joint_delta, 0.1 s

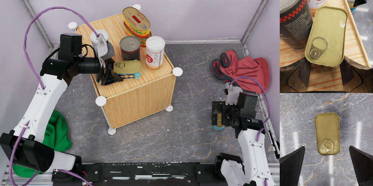R joints -13 48 31 -35 -10 -11, 219 -333 95, 63 2 -77, 3 -100 0, 84. L joints -14 81 85 -45 56 37, 305 100 320, 22 -91 -36, -97 -23 -2, 50. Camera -156 1 961, 50 3 -86, 1 -100 -3

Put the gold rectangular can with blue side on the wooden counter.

R500500500500500500501 L496502493485526506486
